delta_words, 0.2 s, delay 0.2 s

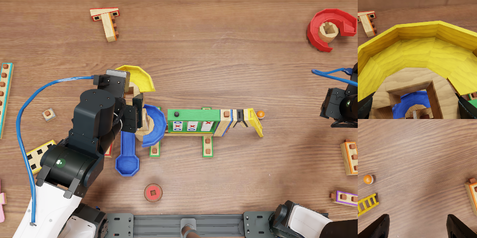R 394 690 249, 9 96 28, 95 0 -31, 52. L -108 642 262, 22 59 77, 97 -10 -20, 63. Camera 910, 2 95 31, 100 -2 0

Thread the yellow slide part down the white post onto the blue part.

R right 0 L right 7 down 7 near 23 tipaway 1 cw 4 tipright 1 close 41
